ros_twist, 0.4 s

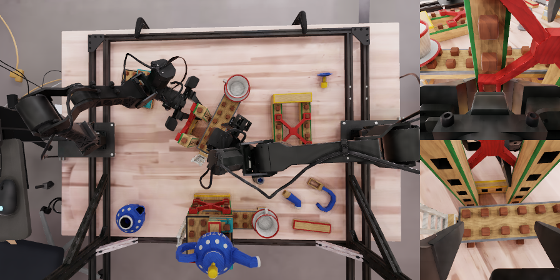R 6 23 117, 29 49 -82, 86 -51 0, 79. L 88 79 67, -42 -81 -40, -89 46 -2, 31. Camera -2 8 850, 0 5 -100, 0 -100 -5

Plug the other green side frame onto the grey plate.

right_twist: {linear: {x: 0.000, y: 0.000, z: 0.000}, angular: {x: 0.00, y: 0.00, z: 0.00}}
right_gripper: {position: 0.078}
left_twist: {linear: {x: -0.006, y: -0.009, z: 0.002}, angular: {x: 0.00, y: 0.00, z: 0.00}}
left_gripper: {position: 0.000}
